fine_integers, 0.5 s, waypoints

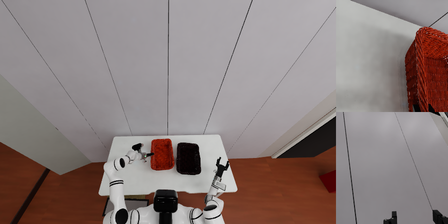R 399 -481 220, 81 -44 39, -38 -90 -22, 62. L 510 131 92, 45 -40 -80, 6 -88 48, 13. Camera -58 -9 1330, 67 -1 -74, 0 -100 1
39866,-48079,21973,15185,-5893,24395,6200,51017,13061,9209,25945,2339,5958,1323

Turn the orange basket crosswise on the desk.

40658,-46131,21634,18004,-5847,23622,6200,48120,15702,9046,25674,7635,7027,40
